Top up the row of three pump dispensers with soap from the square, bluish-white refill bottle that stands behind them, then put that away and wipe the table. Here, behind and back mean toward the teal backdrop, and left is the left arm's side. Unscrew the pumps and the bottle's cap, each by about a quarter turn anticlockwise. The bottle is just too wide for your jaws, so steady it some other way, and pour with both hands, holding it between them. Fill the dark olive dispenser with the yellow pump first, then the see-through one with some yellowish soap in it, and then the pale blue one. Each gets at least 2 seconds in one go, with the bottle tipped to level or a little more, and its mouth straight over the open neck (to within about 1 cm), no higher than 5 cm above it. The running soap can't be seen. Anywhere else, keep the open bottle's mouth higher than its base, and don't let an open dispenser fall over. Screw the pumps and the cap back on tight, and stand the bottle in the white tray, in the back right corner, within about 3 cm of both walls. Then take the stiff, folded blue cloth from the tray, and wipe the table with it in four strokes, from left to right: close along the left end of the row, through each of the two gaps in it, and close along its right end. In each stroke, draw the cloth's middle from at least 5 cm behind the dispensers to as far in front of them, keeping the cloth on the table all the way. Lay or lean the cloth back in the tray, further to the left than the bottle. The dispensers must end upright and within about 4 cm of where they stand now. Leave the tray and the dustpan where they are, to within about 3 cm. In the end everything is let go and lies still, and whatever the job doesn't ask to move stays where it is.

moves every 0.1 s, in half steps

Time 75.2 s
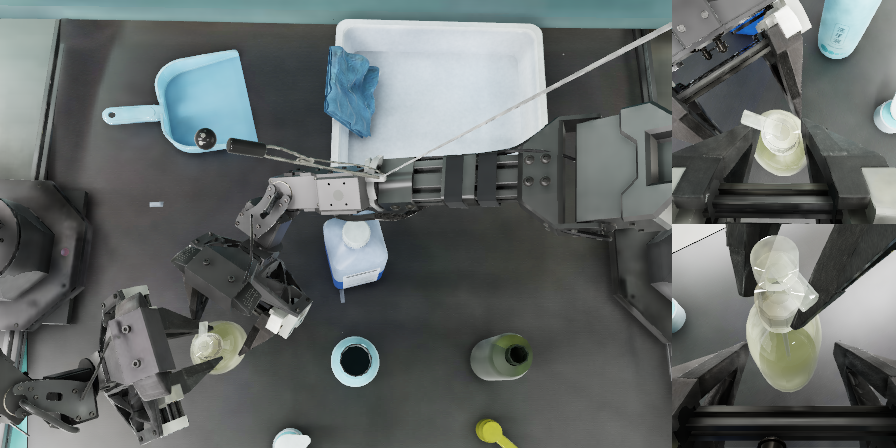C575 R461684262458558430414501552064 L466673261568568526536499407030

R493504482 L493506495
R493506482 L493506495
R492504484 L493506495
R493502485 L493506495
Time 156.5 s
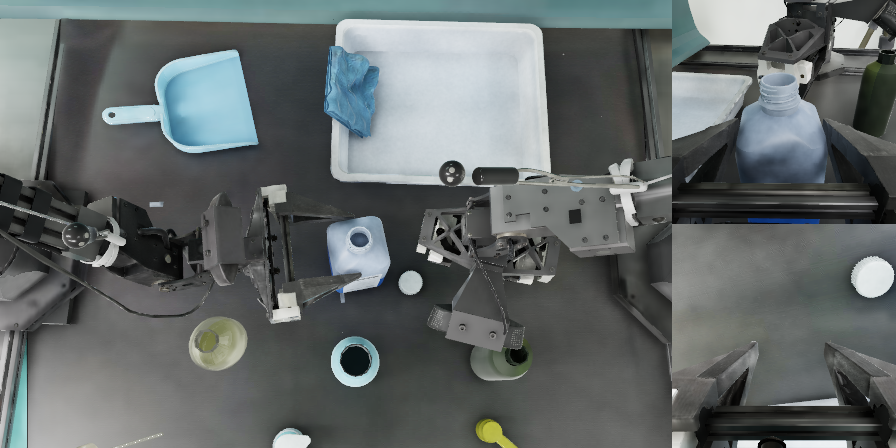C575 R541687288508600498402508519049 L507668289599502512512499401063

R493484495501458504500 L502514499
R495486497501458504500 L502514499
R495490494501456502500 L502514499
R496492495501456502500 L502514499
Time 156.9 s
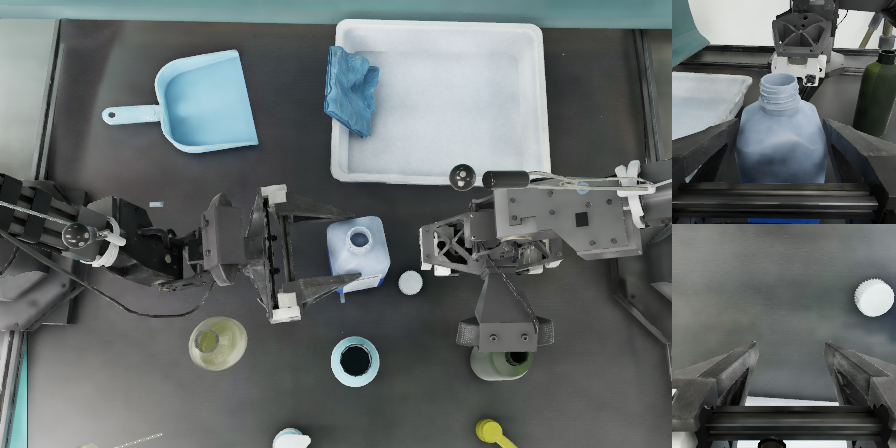C575 R541686287508600500401508493049 L507668289599502512512499401063

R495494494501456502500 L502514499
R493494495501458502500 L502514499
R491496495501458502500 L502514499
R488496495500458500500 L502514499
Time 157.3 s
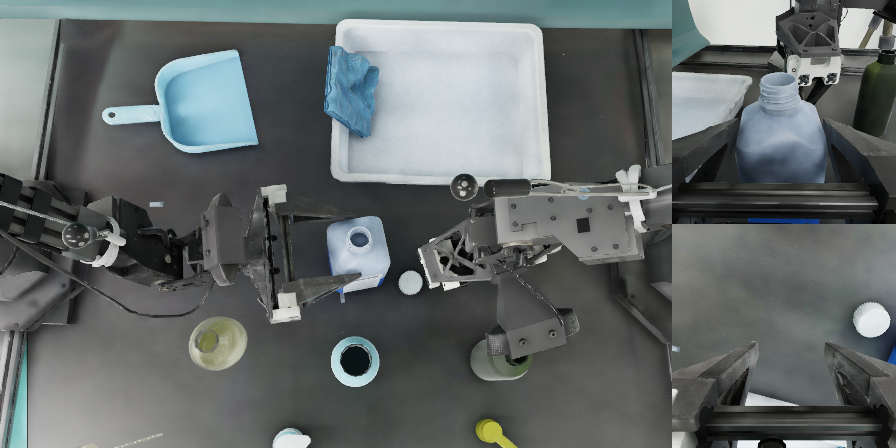C575 R541686286508600503406509467049 L507668289599502512512499401063

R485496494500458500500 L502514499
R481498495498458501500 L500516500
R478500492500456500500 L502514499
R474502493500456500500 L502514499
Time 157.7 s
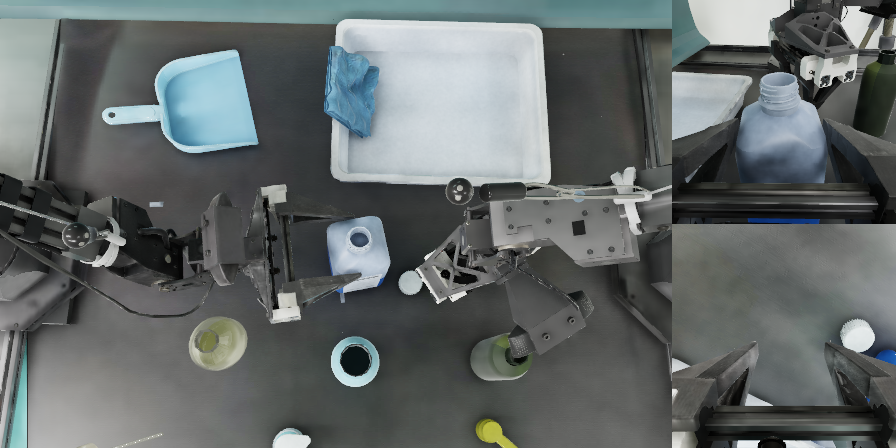C575 R539686285507600504418509443049 L507668289599502512512499401063

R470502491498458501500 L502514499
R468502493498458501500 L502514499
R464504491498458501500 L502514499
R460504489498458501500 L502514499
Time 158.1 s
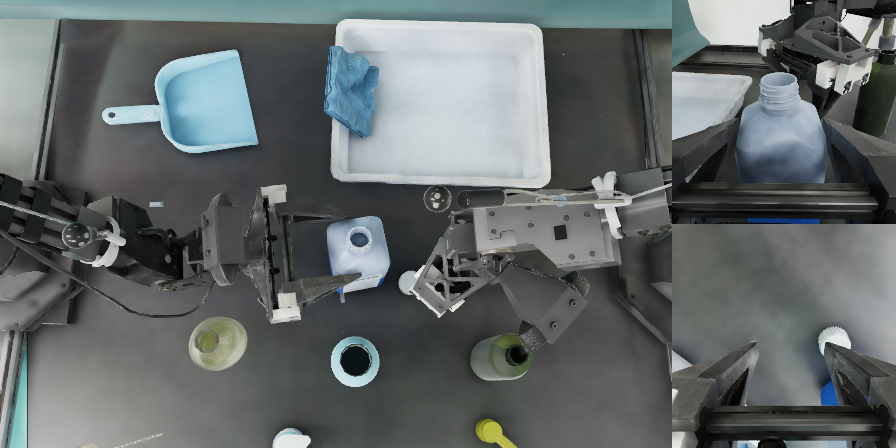C575 R535687283506600505436508424049 L507668289599502512512499401063

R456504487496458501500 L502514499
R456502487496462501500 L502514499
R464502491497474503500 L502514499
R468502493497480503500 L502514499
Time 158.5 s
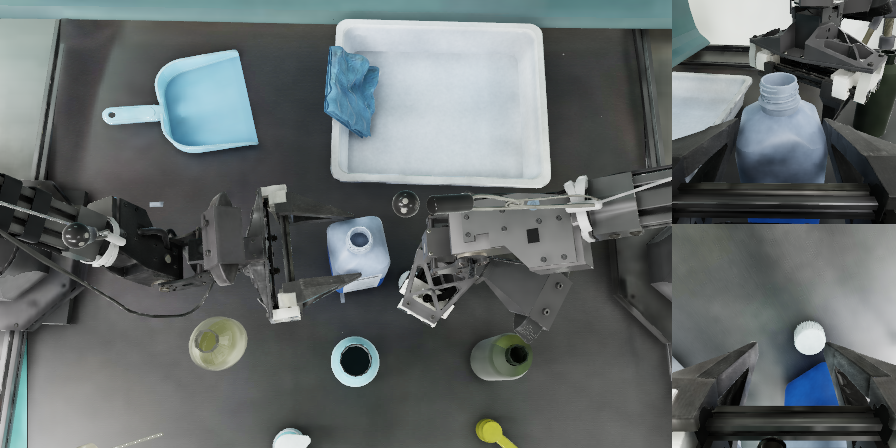C575 R529688282505600504453506412049 L507668289599502512512499401063

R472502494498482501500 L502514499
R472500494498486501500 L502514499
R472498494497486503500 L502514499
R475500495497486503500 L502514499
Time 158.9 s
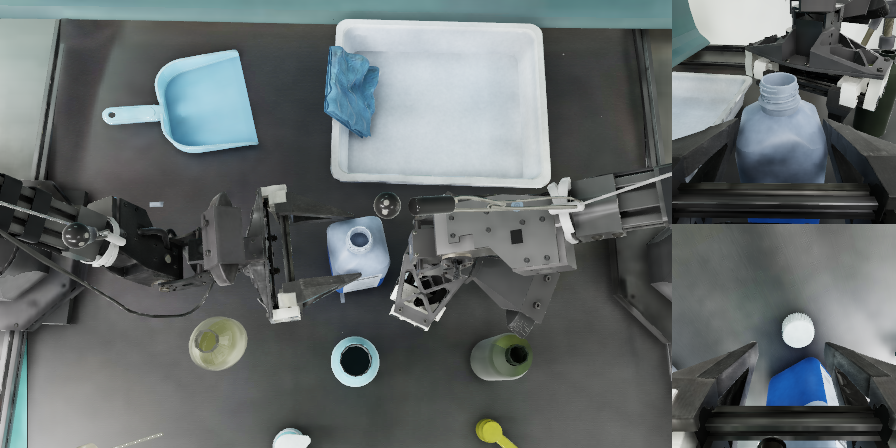C575 R526688281504600503461504408049 L507668289599502512512499401063

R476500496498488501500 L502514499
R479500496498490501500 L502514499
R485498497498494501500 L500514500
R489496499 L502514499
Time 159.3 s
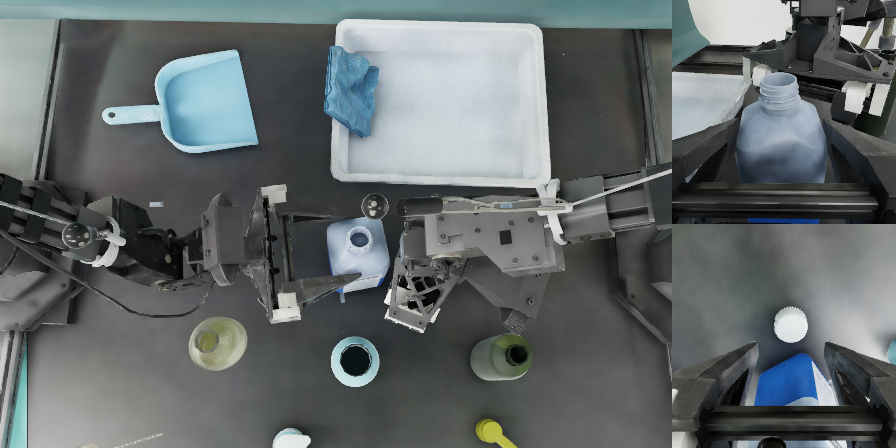C575 R524688280504600503465504406049 L507668289599502512512499401063

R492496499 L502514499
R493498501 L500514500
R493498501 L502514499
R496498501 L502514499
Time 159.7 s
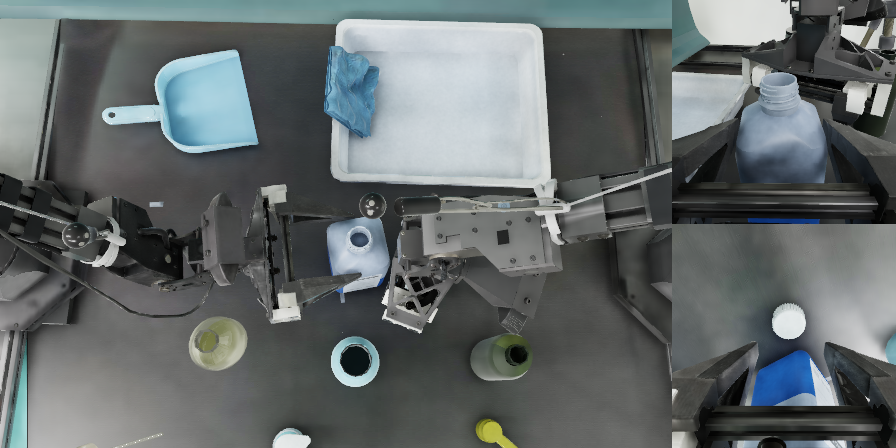C575 R523688280503600502466503406049 L507668289599502512512499401063

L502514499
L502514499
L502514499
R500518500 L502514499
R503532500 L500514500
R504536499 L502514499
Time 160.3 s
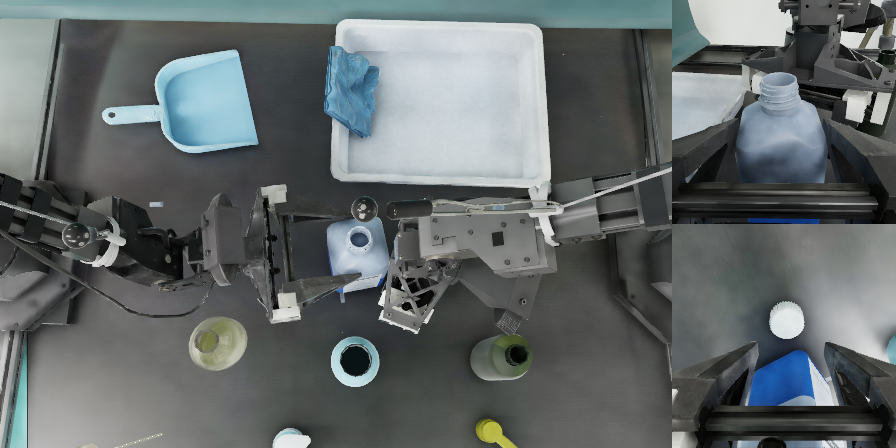C575 R522690280502600502466503406049 L507668289599502512512499401063

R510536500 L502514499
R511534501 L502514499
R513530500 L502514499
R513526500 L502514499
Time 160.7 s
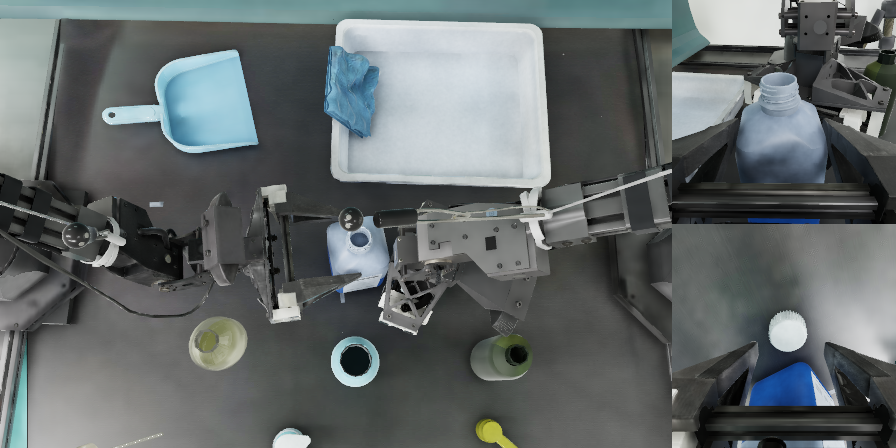C575 R522695280502600502466503406049 L507668289599502512512499401063

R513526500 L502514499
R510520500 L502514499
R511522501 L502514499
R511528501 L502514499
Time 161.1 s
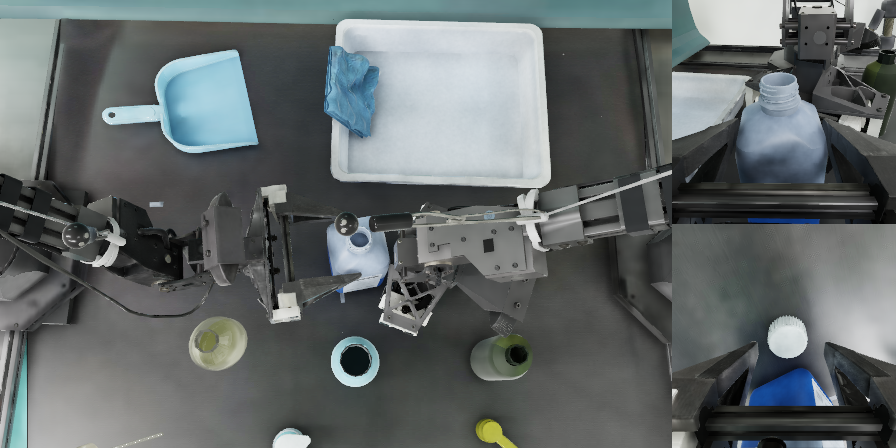C575 R523697280502600502466503406049 L507668289599502512512499401063

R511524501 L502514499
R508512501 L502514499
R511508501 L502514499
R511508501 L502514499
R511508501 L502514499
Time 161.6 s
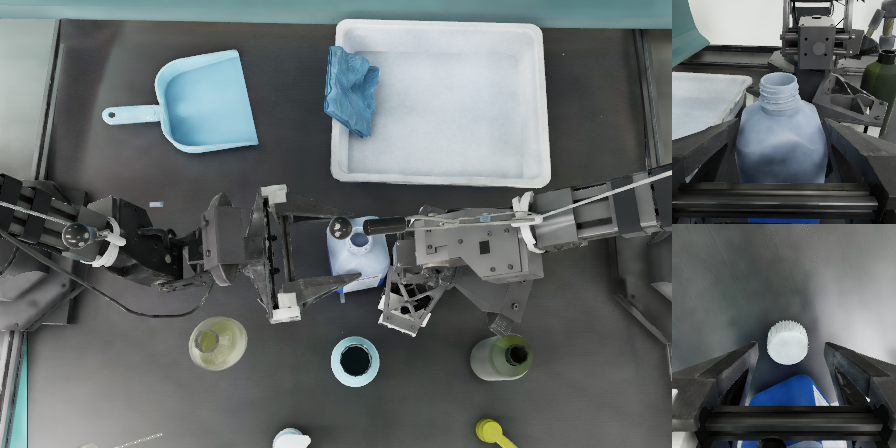C575 R523699280502600502466503406049 L507668289599502512512499401063

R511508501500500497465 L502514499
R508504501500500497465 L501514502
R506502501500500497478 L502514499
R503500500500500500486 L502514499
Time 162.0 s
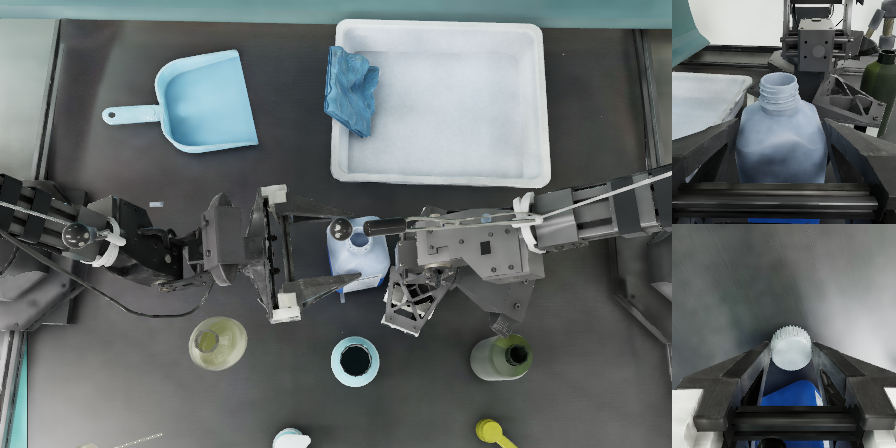C575 R524699280503600502466503406030 L507668289599502512512499401063

R503500500500500500486 L502514499
R500500500500500500486 L500514500
L501514502
L502514499
L502514499
L500514497
L502514499
L502514499
L502514499
L502514499
L500514497
L500516500
L502514499
R502474499 L502514499
R502444499 L502514499
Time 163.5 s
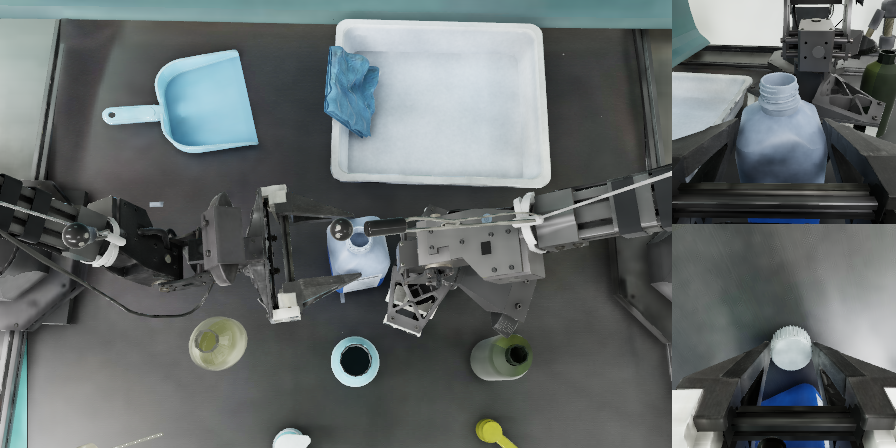C575 R525699280505600502466504406030 L507668289599502512512499401063

R502416496 L500514500
R499400496500502503490 L502514499
R496392495 L502514499
R498390494500506503490 L502514499
